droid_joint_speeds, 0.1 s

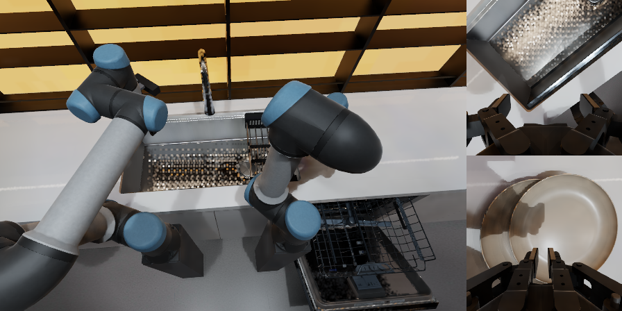R joints -225 -85 137 -160 -105 -41, 363 -517 92, 2 -39 -92, -12 -92 38, 14. L joints -204 -116 115 -88 -89 17, 334 256 316, -1 3 -100, -65 -76 -1, 85. Camera -197 -16 1027, 48 -3 -87, -7 -100 0

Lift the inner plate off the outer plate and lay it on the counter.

[-0.36, -0.14, -0.03, 0.26, 0.38, 0.17, 0.91, 0.00, 0.00, 0.00, 0.00, 0.00, 0.00, 0.00]
